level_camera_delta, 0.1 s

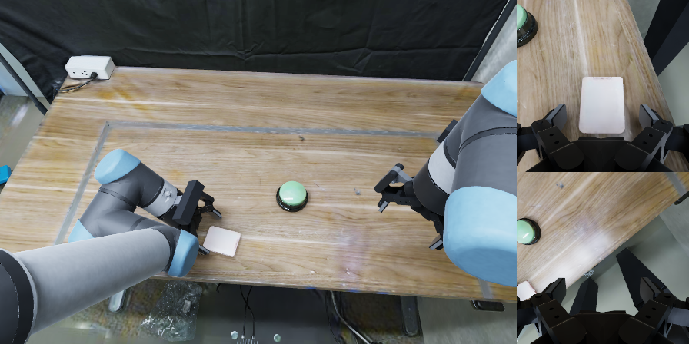R 243 490 211, -1 100 0, 73 1 -69, 85. L -113 749 299, 56 82 -14, -26 1 -97, 85. Camera 794, 0 84 54, 100 0 0

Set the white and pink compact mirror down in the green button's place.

R500500500 L499508501
